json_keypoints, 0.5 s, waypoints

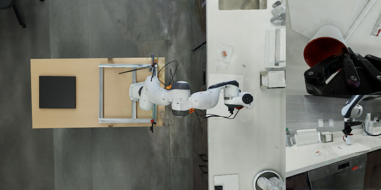R 686 -29 113, 19 -3 -98, -13 99 -5, 7. Camera -43 43 2008, 0 -3 -100, 100 2 0
{"arm": {"points": [662.9, -25.5, 230.5, 687.6, -42.0, 113.5, 684.2, -15.6, 112.1]}}

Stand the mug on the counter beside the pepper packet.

{"arm": {"points": [675.9, 187.2, 253.7, 698.2, 174.0, 136.1, 695.6, 193.9, 135.1]}}
